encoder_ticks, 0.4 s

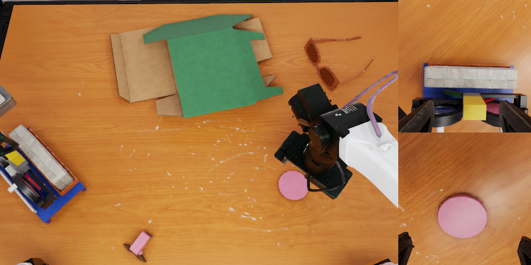R joints 21 87 58 -60 0 61, 235 -214 69, 1 0 -100, -64 -77 -1, 94. L joints 29 85 81 -79 23 69, 270 373 193, 28 -29 -92, -67 -74 3, 58. Camera -7 -6 850, 40 2 -92, 0 -100 -2
2283,3042,2704,1366,2052,2738,94,2373,3012,2967,1144,2314,2833,58

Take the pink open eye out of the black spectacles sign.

2289,3050,2728,1345,2049,2746,94,2398,2994,2983,1097,2285,2883,58
